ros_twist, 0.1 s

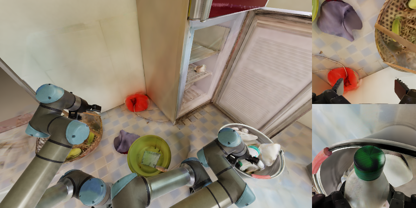R 169 -508 289, 4 -62 -78, 71 57 -42, 65. L 375 380 421, 48 3 -88, -4 100 1, 88. Camera -86 -47 967, 69 5 -72, 4 -100 -2

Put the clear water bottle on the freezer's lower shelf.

right_twist: {linear: {x: 0.010, y: 0.001, z: 0.147}, angular: {x: 0.01, y: 0.00, z: 0.05}}
right_gripper: {position: 0.025}
left_twist: {linear: {x: 0.000, y: 0.000, z: 0.000}, angular: {x: 0.00, y: 0.00, z: 0.00}}
left_gripper: {position: 0.088}
